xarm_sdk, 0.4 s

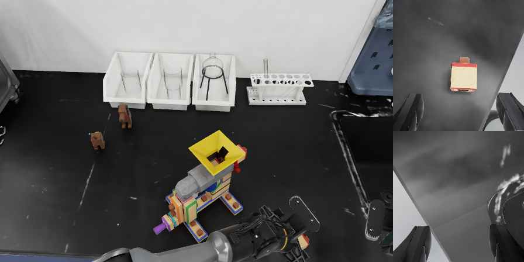R 260 -412 103, 20 -8 -98, 93 -30 22, 46. L 256 -195 74, 28 -54 -79, -89 -46 1, 61. Camera -1 24 766, 65 3 -76, 5 -100 0
right.set_servo_cartesian([260.1, -412.4, 103.5, 167.4, 0.5, 71.8])
right.set_gripper_position(396)
left.set_servo_cartesian([255.7, -195.2, 73.7, 179.5, -37.6, -62.2])
left.set_gripper_position(530)

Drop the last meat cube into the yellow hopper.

right.set_servo_cartesian([260.7, -424.0, 112.7, 165.0, -0.4, 68.3])
right.set_gripper_position(387)
left.set_servo_cartesian([257.1, -206.2, 68.6, 180.6, -38.9, -63.2])
left.set_gripper_position(534)
